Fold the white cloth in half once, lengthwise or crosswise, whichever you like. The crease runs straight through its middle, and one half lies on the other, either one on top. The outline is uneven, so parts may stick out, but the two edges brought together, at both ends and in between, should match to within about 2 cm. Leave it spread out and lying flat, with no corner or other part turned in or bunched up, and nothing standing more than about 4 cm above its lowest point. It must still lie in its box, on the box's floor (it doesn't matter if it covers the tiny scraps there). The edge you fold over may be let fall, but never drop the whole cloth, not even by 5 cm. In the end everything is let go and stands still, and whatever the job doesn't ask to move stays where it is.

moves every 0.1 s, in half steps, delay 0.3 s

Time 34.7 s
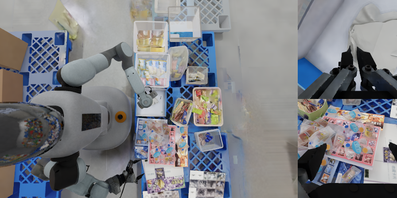C585 R490737152578559521526501403092e348701169 L498798283503597522560516421009e454701343

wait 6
L500500500500498500515
L500498500500498500515
L500496500500500500512e521478503
L500494500500500500505e530470506
L504472498497502497500
L502452489493504496500
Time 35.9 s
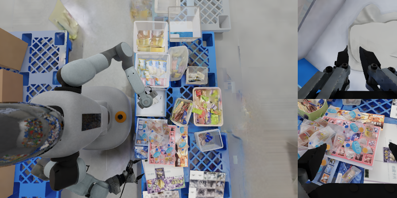C585 R490737152578559521526501403092e348701169 L499798283503597522561516422020e454700343

L508432477487506493500
L509420470486506492500e510450531
L511418464486508492540e517448526
L515422460486508492540
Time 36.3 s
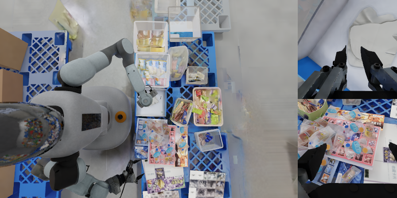C585 R490737152578559521526501403092e348701169 L500790282506598518560511421022e458693347

L513436460486506495540
L513444463487506493540
L508468477493504496531e514472505
L501488490499502499519e514478502
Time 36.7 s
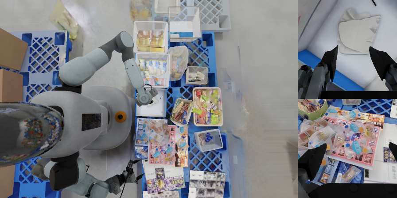C585 R490737152578559521526501403092e348701169 L502777276510599509557502418055e459686351

L500498500500500500507
hold
hold
hold
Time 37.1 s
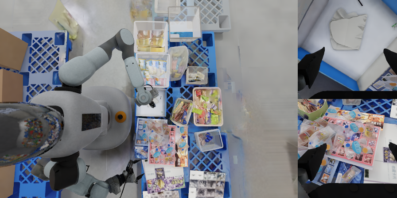C585 R490737152578559521526501403092e348701169 L504771273513599505556497417091e461682352

hold
hold
hold
hold
